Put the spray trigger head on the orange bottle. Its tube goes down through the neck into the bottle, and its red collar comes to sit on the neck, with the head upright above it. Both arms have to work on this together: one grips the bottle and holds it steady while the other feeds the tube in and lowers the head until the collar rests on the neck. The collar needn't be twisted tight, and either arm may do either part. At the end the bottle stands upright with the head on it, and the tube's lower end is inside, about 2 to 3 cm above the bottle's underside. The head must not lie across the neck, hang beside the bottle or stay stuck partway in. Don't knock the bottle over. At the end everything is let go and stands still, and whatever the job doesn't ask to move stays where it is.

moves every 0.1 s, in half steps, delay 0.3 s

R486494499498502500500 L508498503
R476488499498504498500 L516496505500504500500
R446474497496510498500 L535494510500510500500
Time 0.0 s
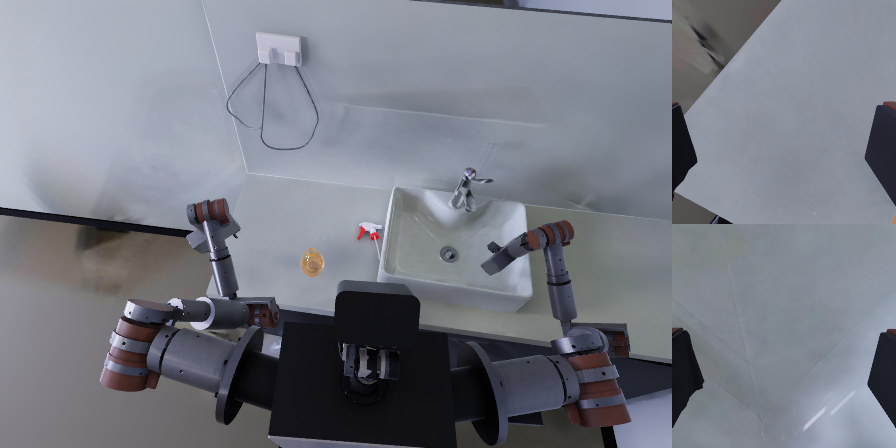C557 R635790403502596527580482558072e666764330 L411789417503596527581482556072e436770347

R421466493494514498500 L549494515502512498500e490504501
R393456495496514500500e425484577 L571492520502516498500e490506501
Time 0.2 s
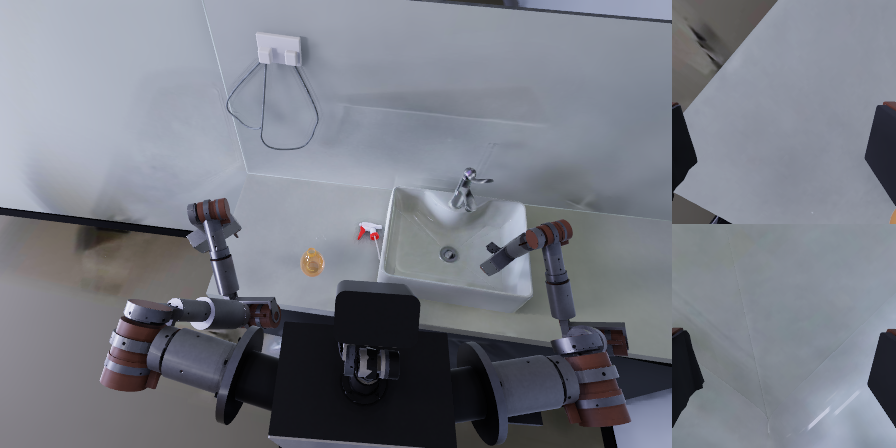C557 R634790402502597526580483557072e666765330 L412788417503596528581481555072e436770347

R379454495496518500500e415478579 L581492521502522500500
R374456498504518502500 L592494524502524498500
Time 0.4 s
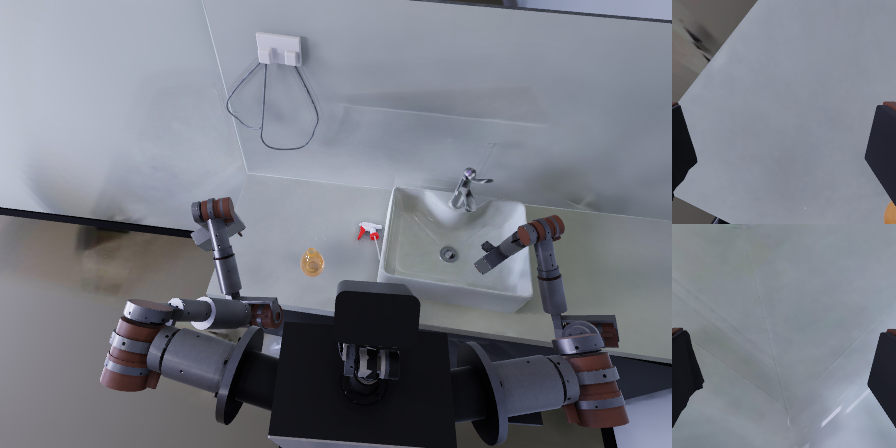C557 R627787401504597522583484553072e659764337 L417787419505596528583480551072e437769347

R368462498510516505500 L598496524502524498500
R366470498516516507500 L600498522502526498500e487502511
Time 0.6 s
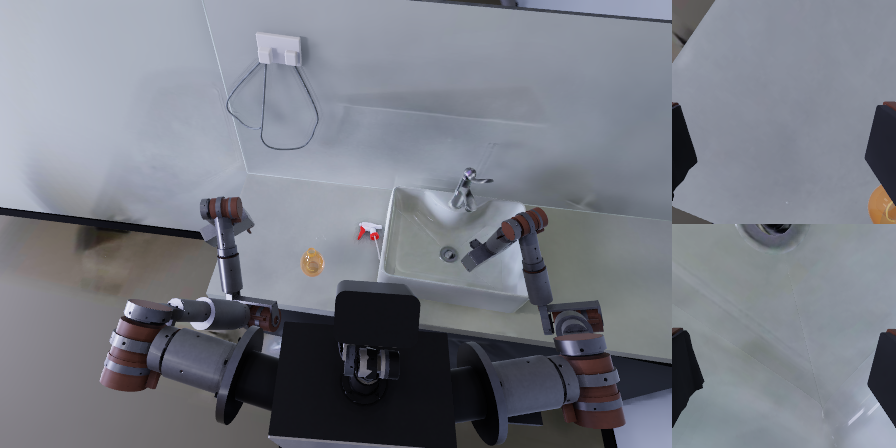C557 R615783399506598519587486548072e651763344 L425786421507596529587480546072e437769347

R366474502523516509500e417490523 L600500522502526496500e473504516
R366480502527512510500e431492512 L592504522504524500500
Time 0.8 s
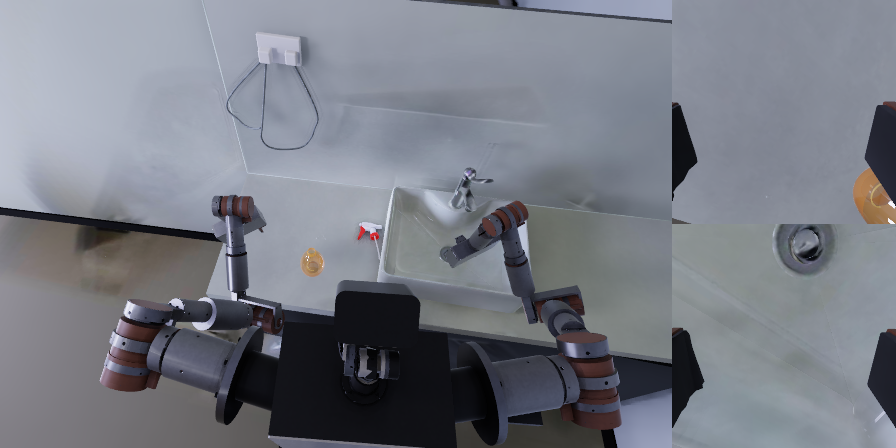C557 R602779399507598520590485541072e640762350 L435785423511595528590479538072e440768348

R370484504533510510500 L595506520502524498500
R366490500537510512500 L599506518502526498500e491490523
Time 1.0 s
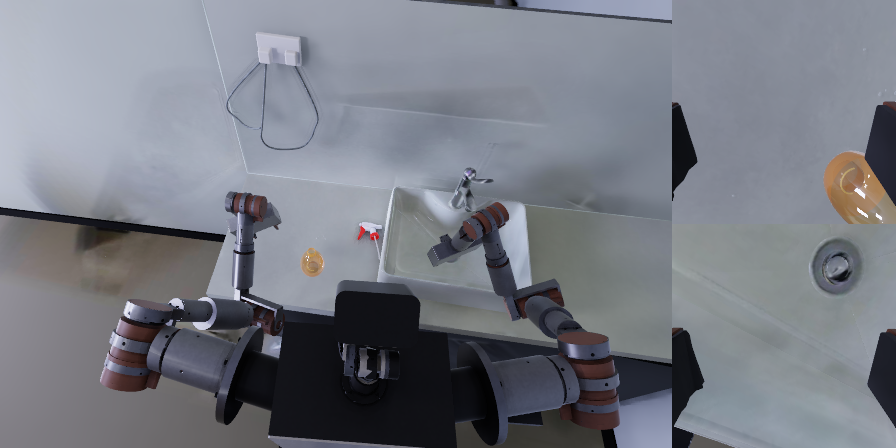C557 R588776399506596526593485534072e629762353 L447784426515595528593476528072e440768349

R366494498541508511500 L597504520502524498500e482490531
R365500494545504513500 L591510520502524500500
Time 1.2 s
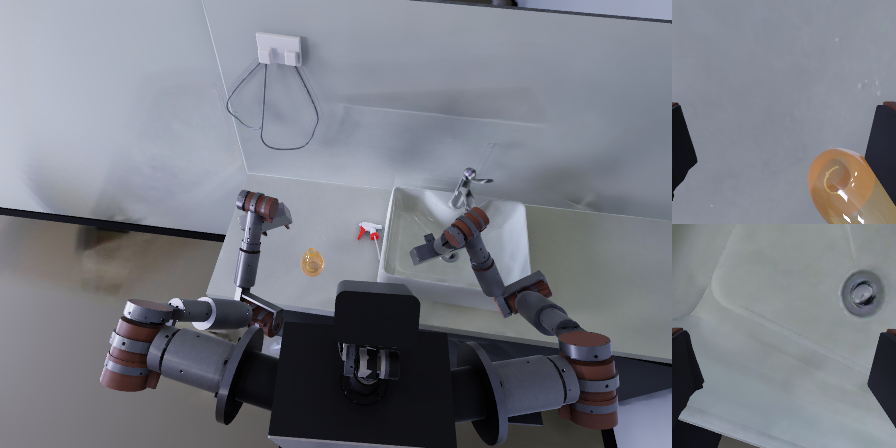C557 R574774399504593536595485527072e621761354 L457785428518594528595476519072e440767350

R365506490547500513500e451518461 L597508520502524498500
R369514484549498513500e461518458 L597510516502526498500e494478534
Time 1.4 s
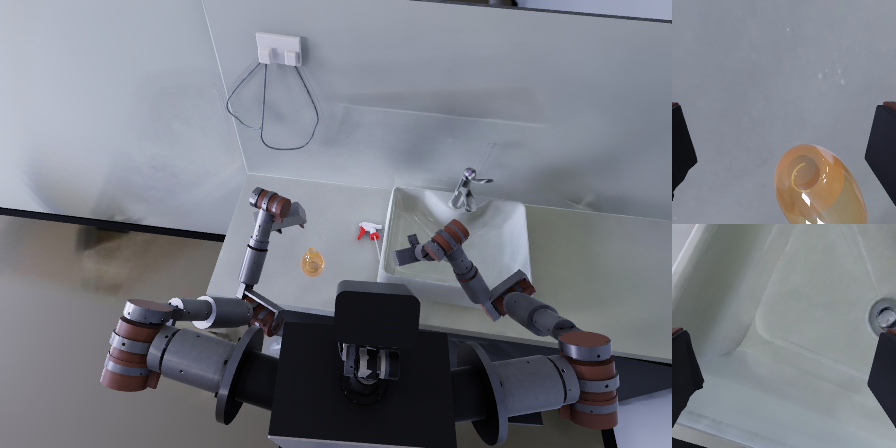C557 R560772400502587550597486521072e613762351 L468785430522594527596474510072e440766352

R371516482551494515500 L599510516502526498500e487476543
R372526470549490517500 L591516518502524500500
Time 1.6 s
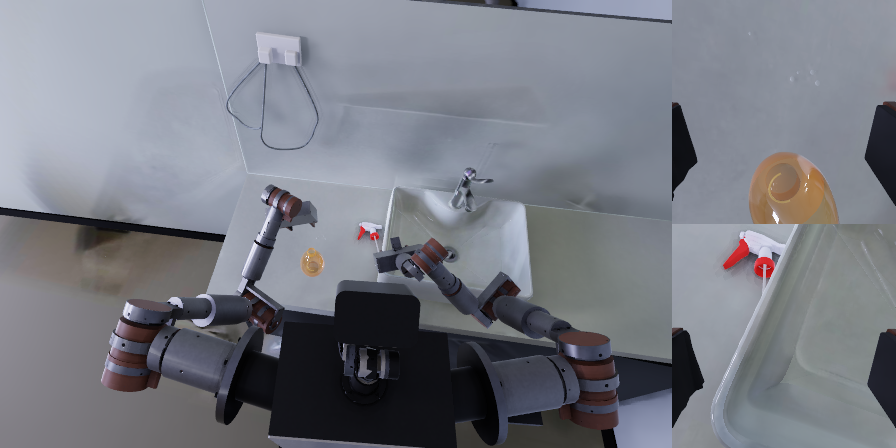C557 R546772400499576565598487516072e606764347 L478786433525593526597474501072e440764355

R377534464549490517500 L593516516502524498500
R385548455545486515500 L591520514502524498500e502464540
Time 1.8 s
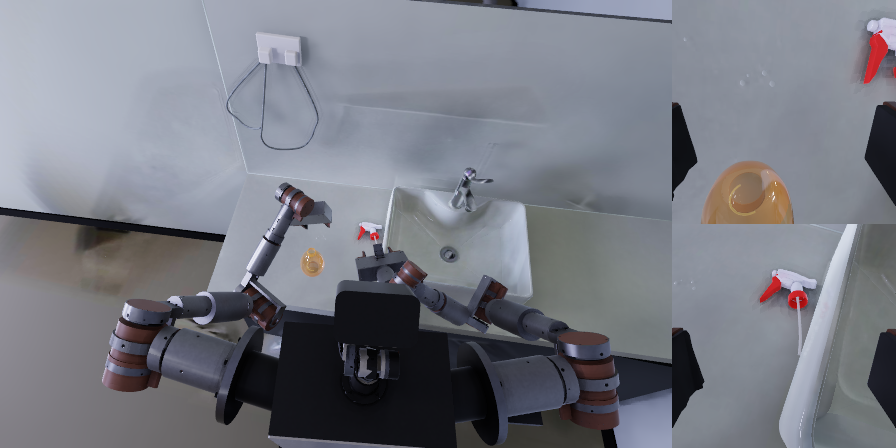C557 R536772400497566575598489514072e603766344 L488786433529593524596472492072e441762358

R387554451541484515500 L587522515502522498500e497460546
R407556452535486514500 L563524514502516500500
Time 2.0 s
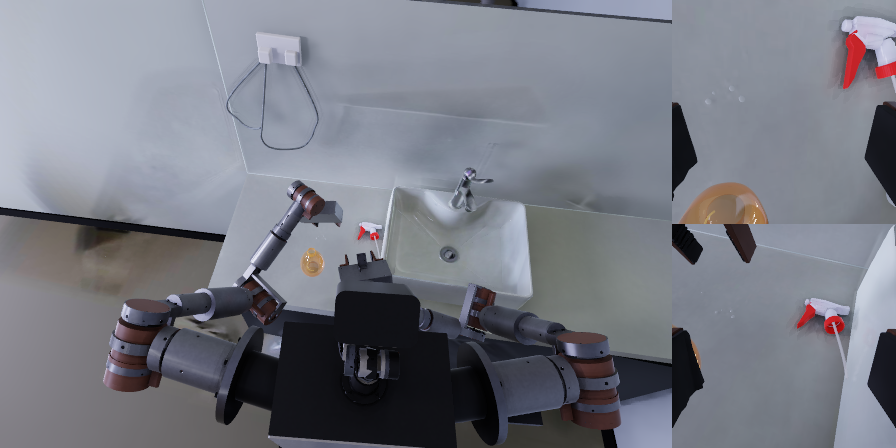C557 R522775398490550586599493515072e600768339 L497787436530592523595473484072e441759362

R421554453529486510500 L553522511500512500500
R446540467518490505500 L534518506498508500500e496472528
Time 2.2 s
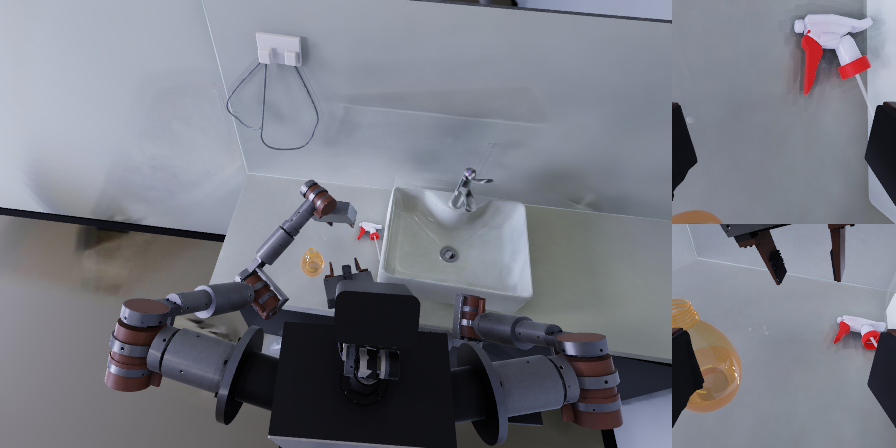C557 R507781393483529594598497519072e596771332 L512789437535591520592471472072e443754366

R464524476510492503500 L520514505e482480529
R483510487506496504500 L500512508
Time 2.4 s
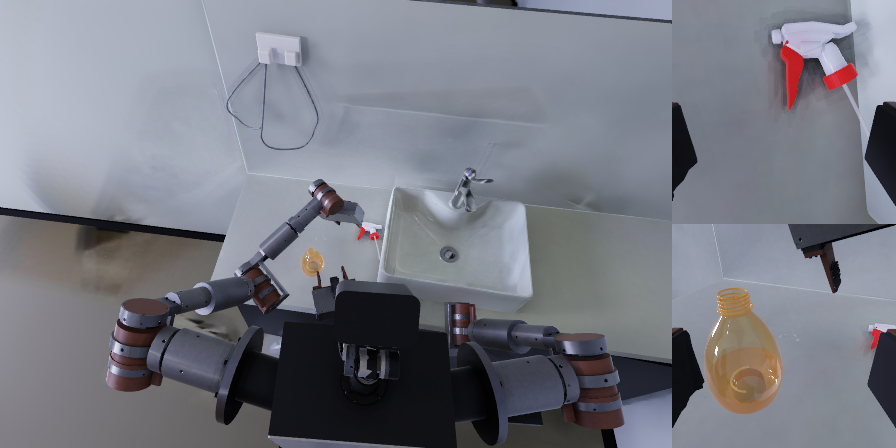C557 R498786389477516596597500523072e591771327 L518792439536591519590471467072e443751369

R494504494e499506486 L496506502
R496500496 L496504500
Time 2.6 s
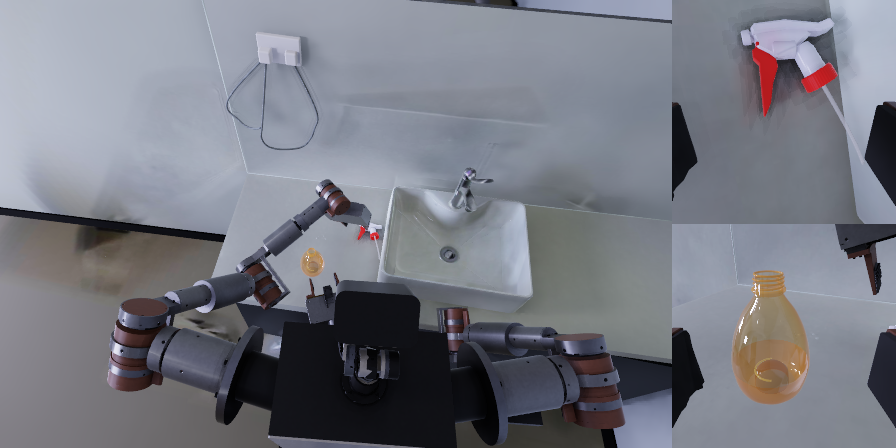C557 R493790386474511596596500526072e588771324 L523793439537591517589470464072e444748372

R498502496 L496506500
L494506500
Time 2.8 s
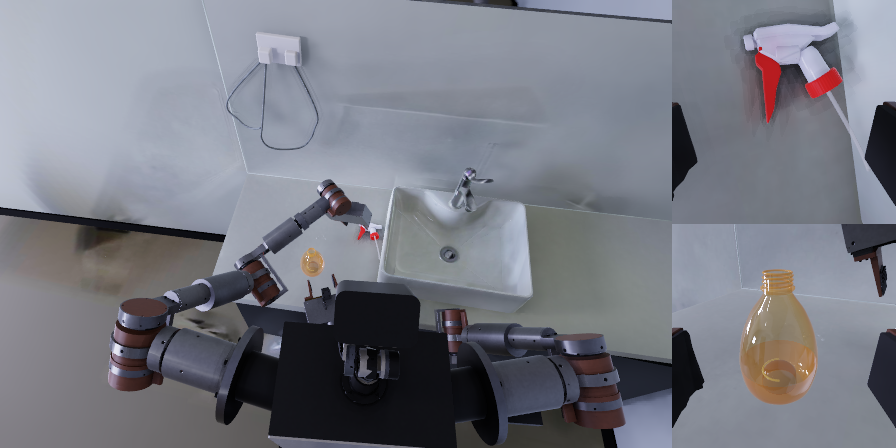C557 R492791385473508596596500527072e587771323 L523793439537591518589471464072e443747373

L494506500
hold
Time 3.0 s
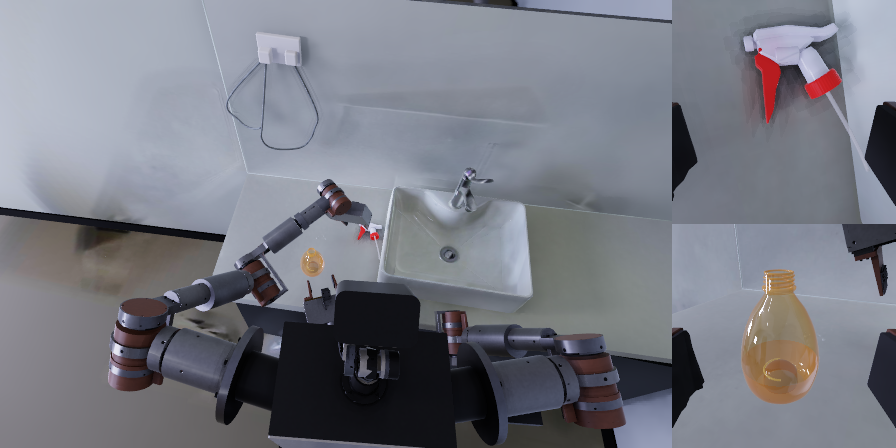C557 R492791385473508596596501527072e587772322 L523793439537591518589471464072e443747373

hold
hold
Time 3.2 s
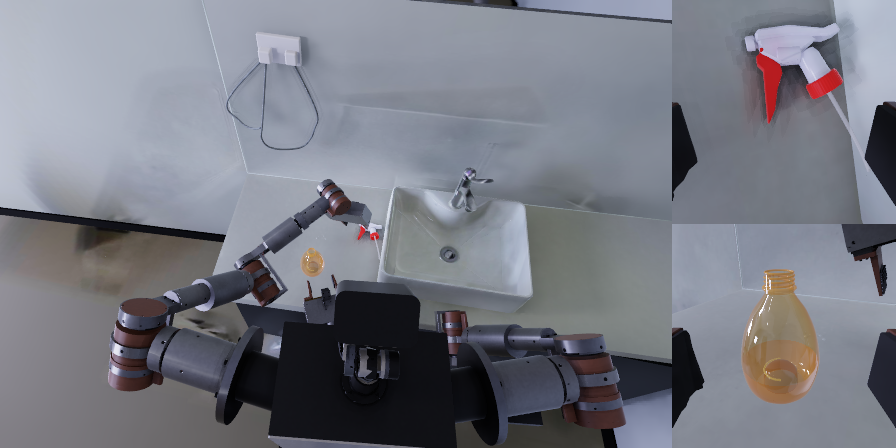C557 R492791385473508596596501527072e587772322 L523793439537591518589471464072e443747373

hold
R500500504 L502510502500500500473
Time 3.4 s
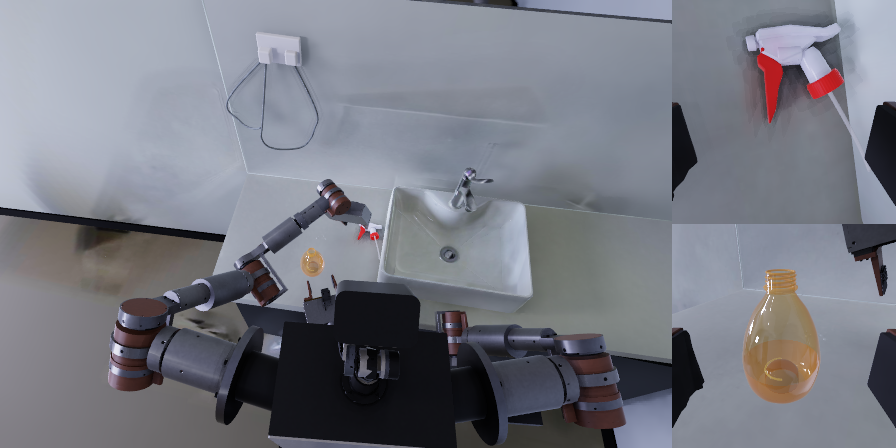C557 R492791385473508596596501527072e587772322 L523793439537591518589471464072e443747373

R499500508 L504520504500500500473
R495500516 L506538508500498500478
R491500523 L509552509500498498486e487496511
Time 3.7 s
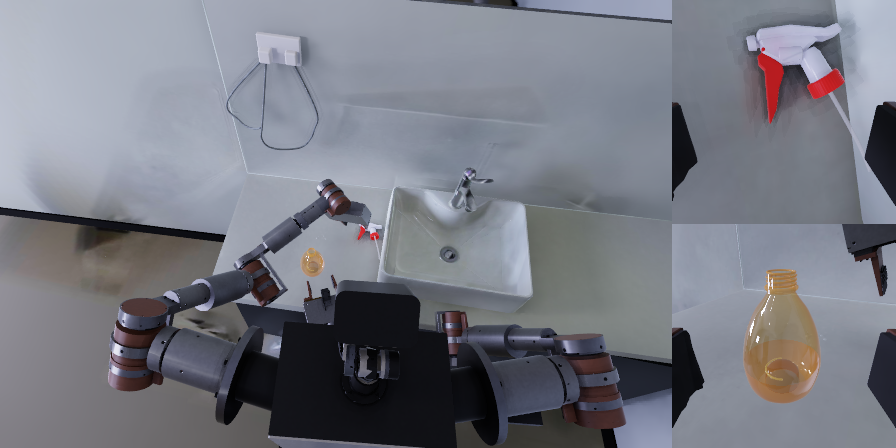C557 R491791385473508596596501528072e587772322 L523794440537591518589471464063e443747373

R488500531 L512554507500498498495e487490517
R488500535 L507552512
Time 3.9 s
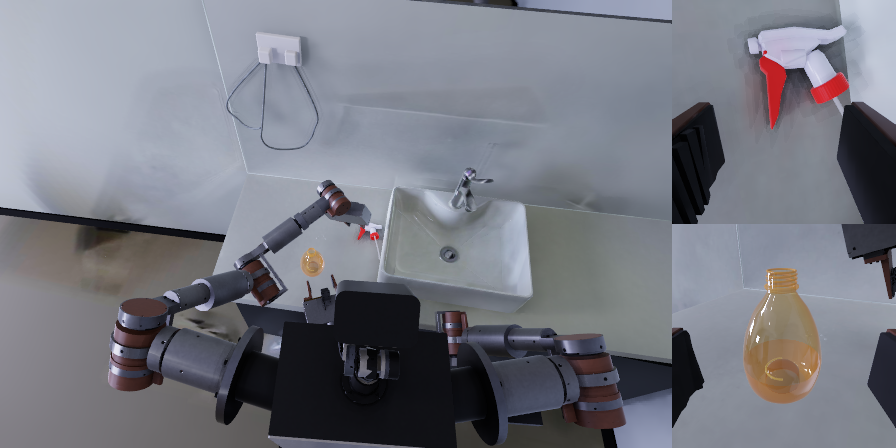C557 R491792385472509596596500528072e587772322 L523796441537591518589471465043e443747373

R490500533 L511540509
R492500527 L512530505
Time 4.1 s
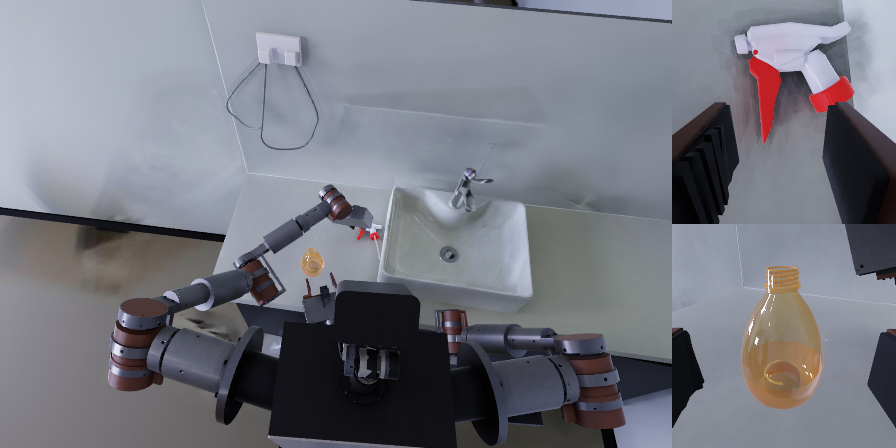C557 R490792388472509596596500528072e586771323 L525802441538591518589469466035e442746374

R493500518e494498496 L510520503
R495500512e498502492 L504512502e495484514
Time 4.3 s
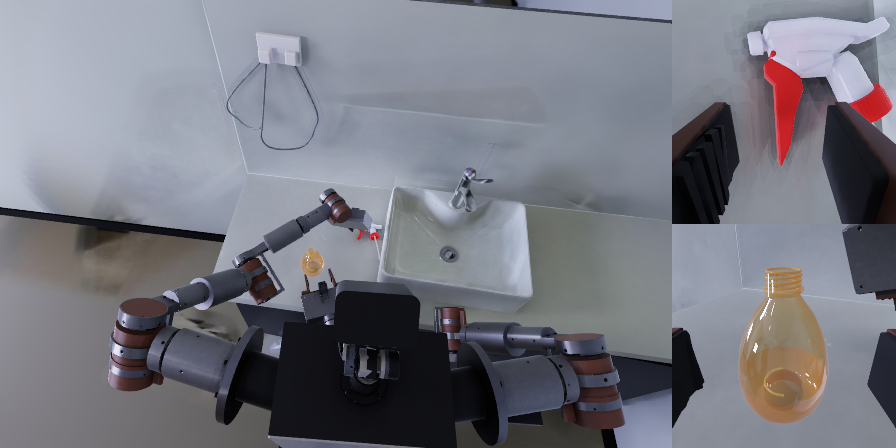C557 R489792391472509596596500528072e585770324 L525808443537591519589470467035e442745375

R498502506 L502504500e489488515
hold
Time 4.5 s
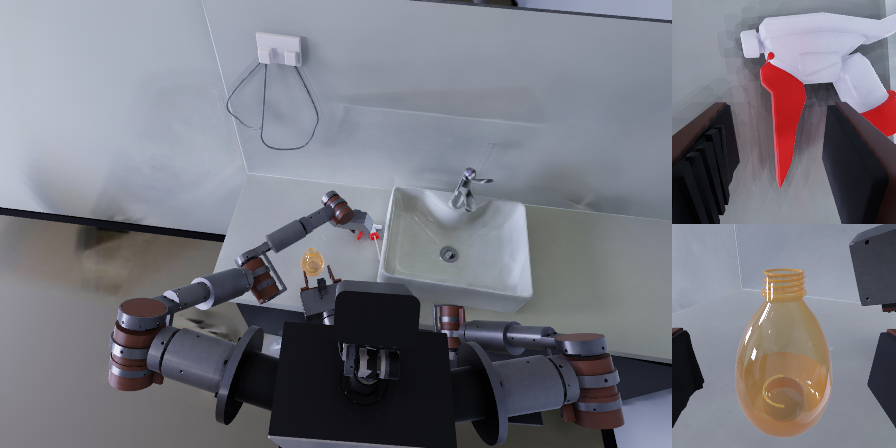C557 R488792394472508596596500528072e584769325 L526811443537591518589470466035e444744375

hold
hold
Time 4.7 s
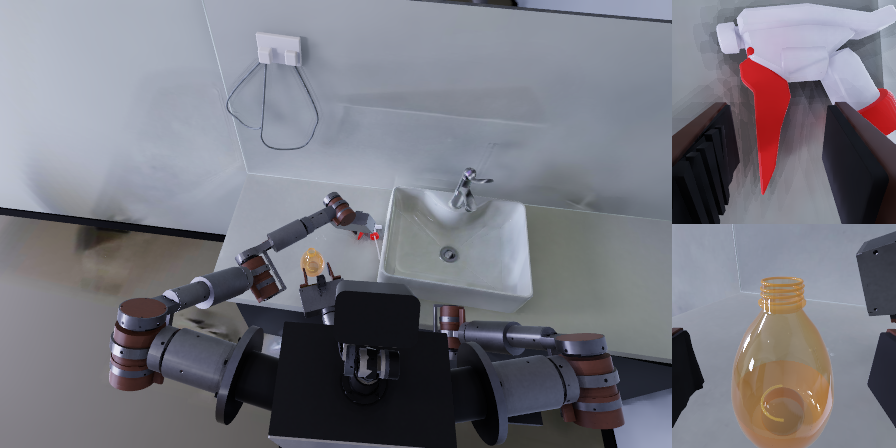C557 R488792396473508596596500527072e583769325 L528811442538591518589469466035e444743376

hold
R497500510 L502506504
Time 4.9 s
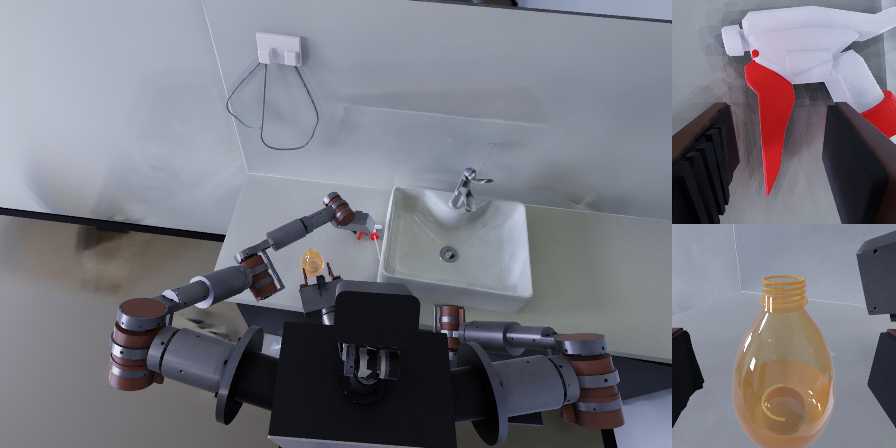C557 R488792396473508596596500527072e583769325 L528812443538591518589470466035e443743377

R495502520 L502512508
R490504537 L504512506
R485504549 L506510502
R485502547 L502504500500500500465e497484512
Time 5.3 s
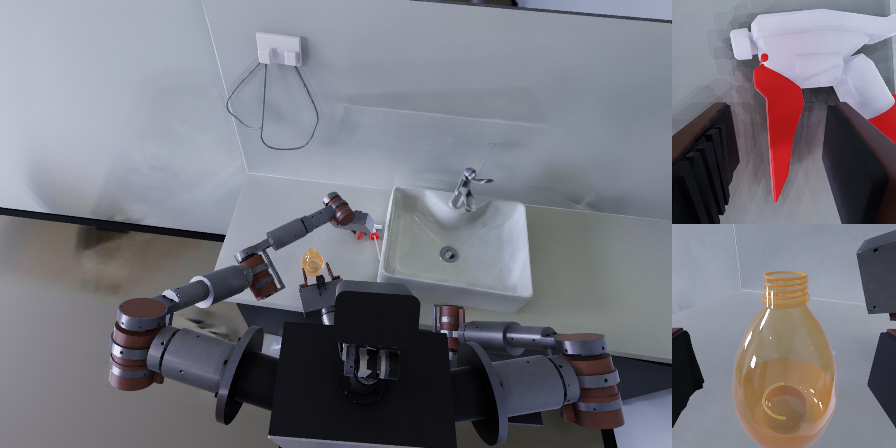C557 R487793397472509596596500528072e582768325 L527813444537591518589470466035e444742377

R489500541 L500500500500500500465e491486517
R492500529 L498500502500502502483
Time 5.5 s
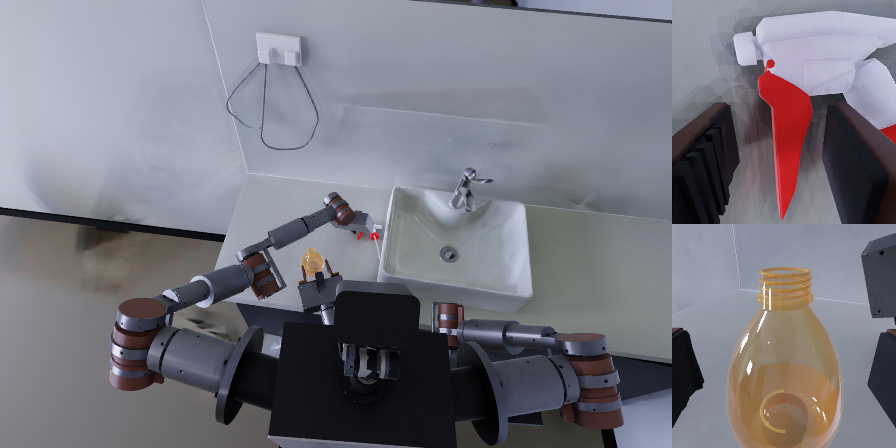C557 R486793401472509596596500528072e581767326 L528814444537591519589471466035e445741377

R495498518 L500500500500500500484
R497500508500500500487 L500500500500500500484
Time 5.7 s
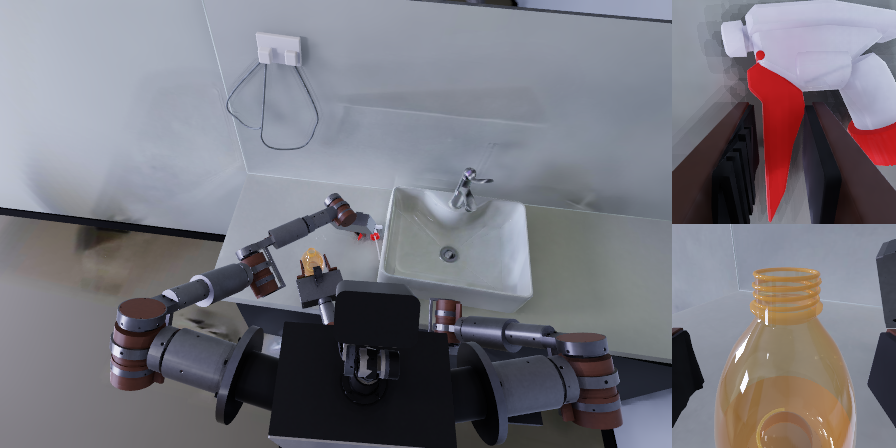C557 R485794405472509596596500528072e578765328 L529814444538591518589470466018e444740378

R498500504500500500487
R500500502500500500495
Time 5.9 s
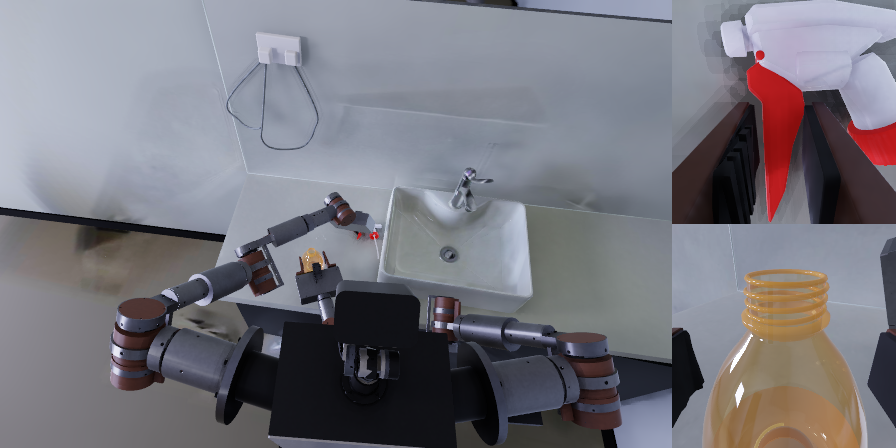C557 R484794408473509596596500528072e577763329 L528814444537591518589470466018e444739379

hold
hold
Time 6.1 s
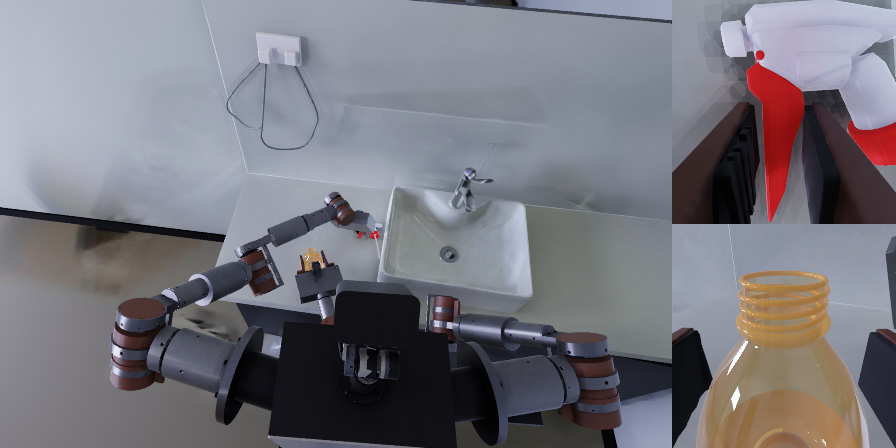C557 R484794409473509596596500528064e576763329 L529813444538591518589470466018e444739379

hold
R500498500500500500487 L498492498
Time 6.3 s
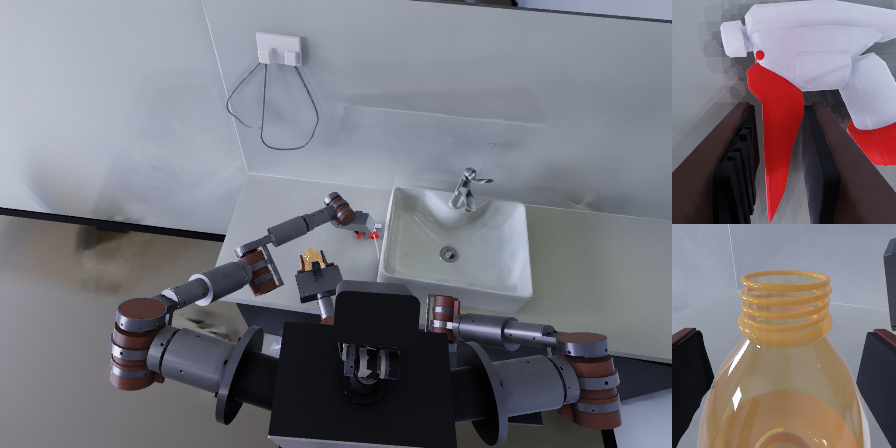C557 R484794409473509596596500528062e576763329 L528814444537591518589470466018e444739379

R500500500500500500487 L494484498
R500500500500500500489 L490460495502502500490
R500500500500500500489 L481440491e447504519
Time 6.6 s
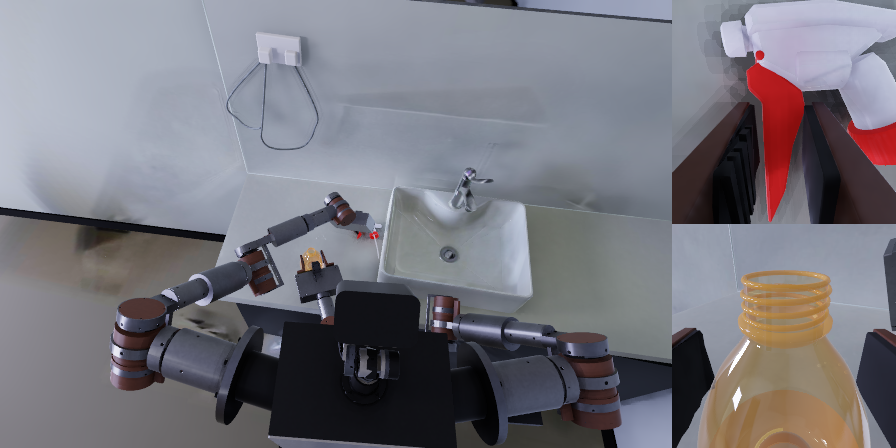C557 R484794409473509596596500528061e576763329 L528814444537591518589470466018e444739379

R500500500500500500489 L471422488510510493490e419514521
L463412486517520491490
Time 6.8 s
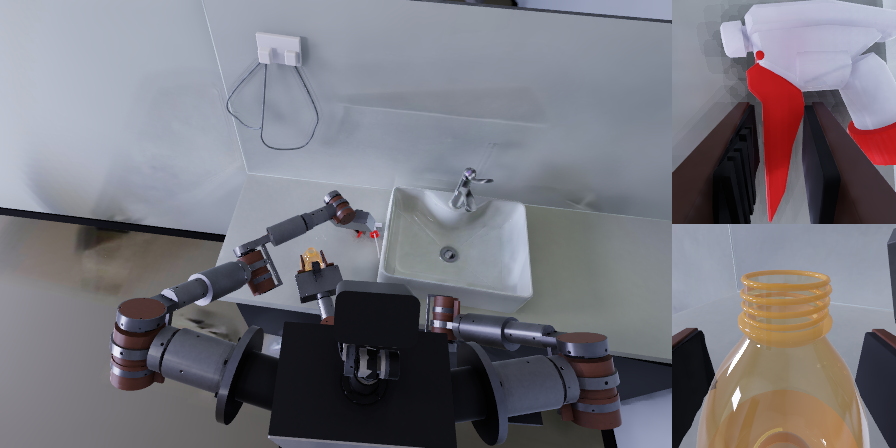C557 R483794409473509596596500528060e576763329 L528810444538591518589470466018e442739380

Re503506492 L459420483525528486490
Re503506492 L459426483531534482490
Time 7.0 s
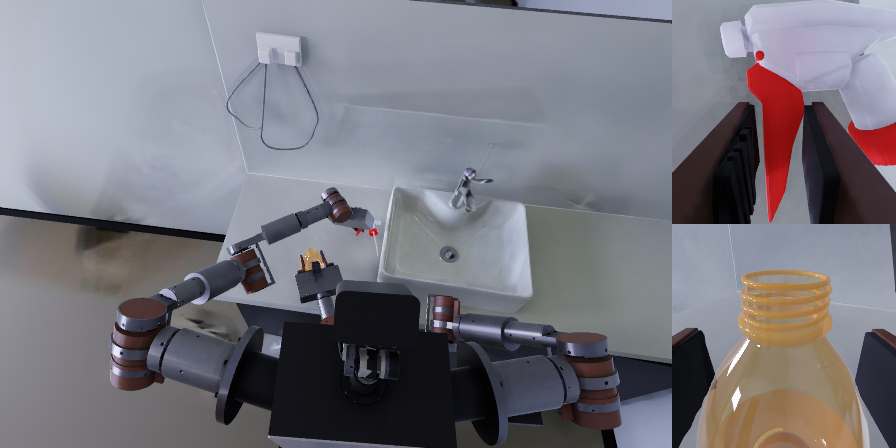C557 R483794409473509596596500528060e576763329 L526803442539590519588470463018e436741381

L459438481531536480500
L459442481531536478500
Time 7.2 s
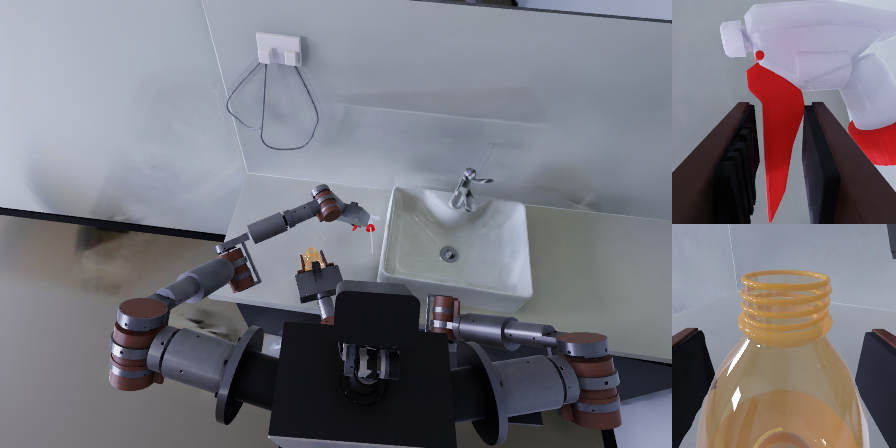C557 R483793409473509596596500528060e576763329 L522793441545587522583469453009e425743383

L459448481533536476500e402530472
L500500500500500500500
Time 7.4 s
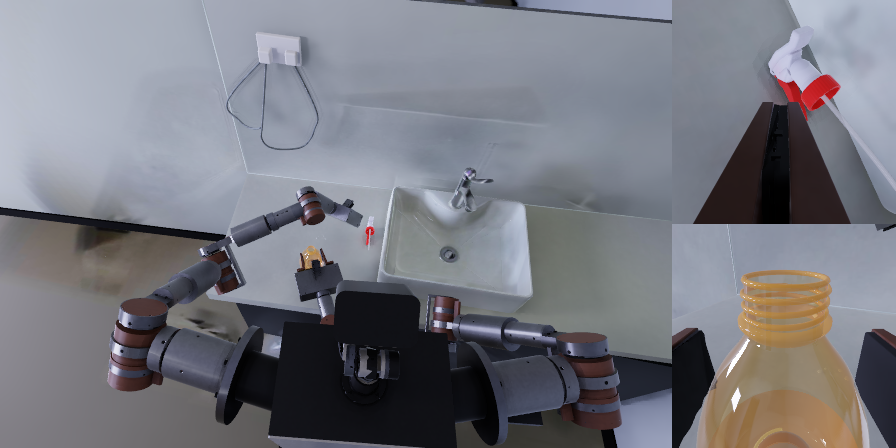C557 R483793410473508596596501527060e576763329 L518785438554580525573470439000e414747382

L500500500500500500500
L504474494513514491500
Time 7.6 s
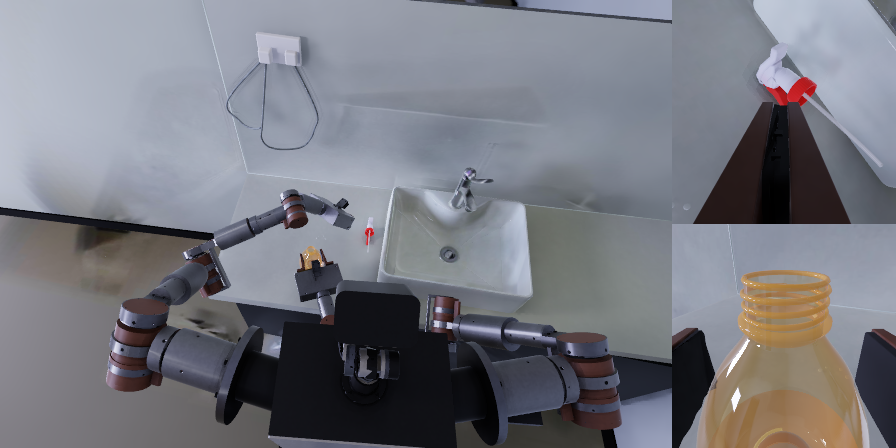C557 R483793410473508596596501528060e576763329 L516780436562574526564472428000e405748381

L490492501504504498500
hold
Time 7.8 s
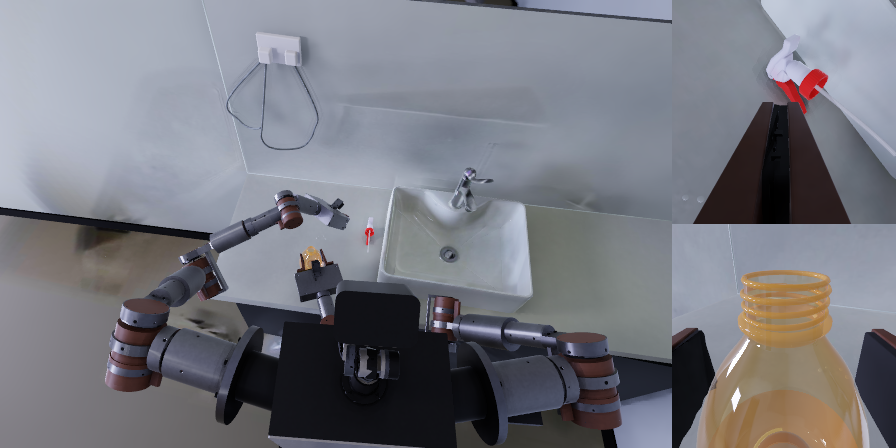C557 R483793409473508596596501528060e576763329 L514779436565571526560472425000e402751379

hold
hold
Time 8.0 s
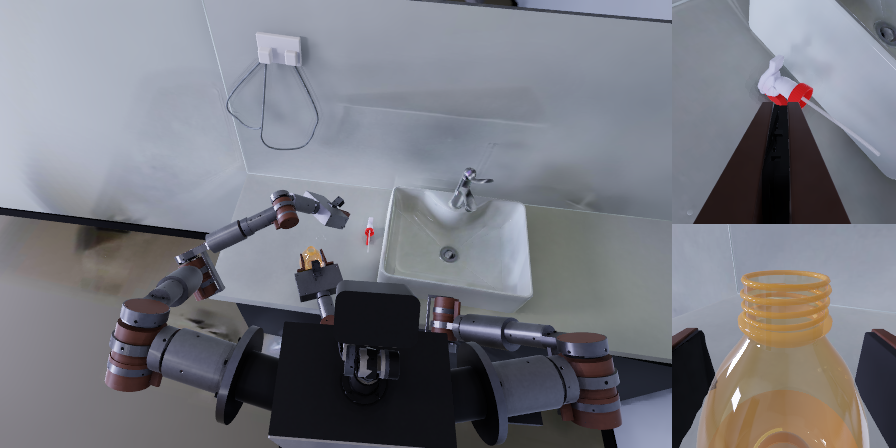C557 R483793409473508596596500527060e576763329 L513777436567569527557474422000e400750379

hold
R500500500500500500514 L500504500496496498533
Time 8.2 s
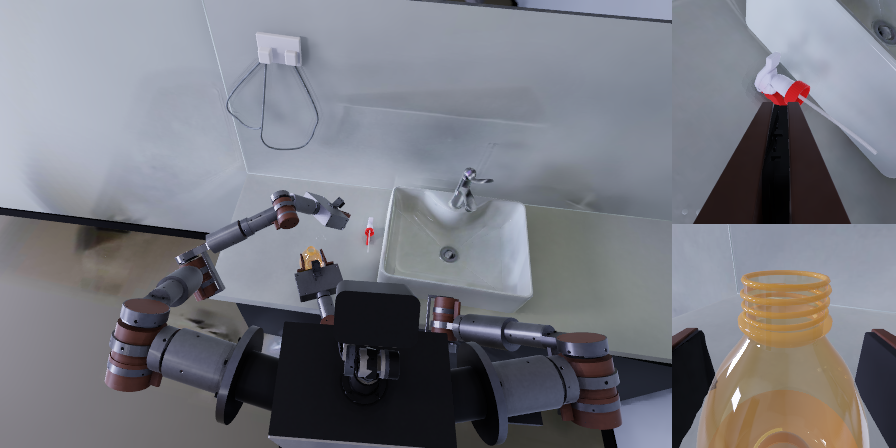C557 R483793409473508596596500527060e576763329 L513777436568569526557474422000e400751379

R500500500500500500513 L502506500492494499533
R500500500500494500505 L504514500482488497536
R500500500500490500500 L506518500472484494518
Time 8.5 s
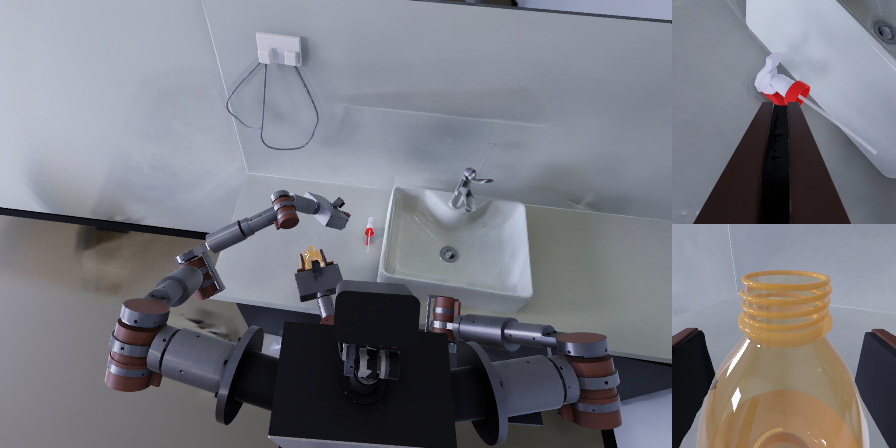C557 R483793409473508596596500527060e576763329 L513777436568569526557474422000e400751379

R502502502500482500500 L510522499466482494507
R500500500500474500500 L510524501464478494500
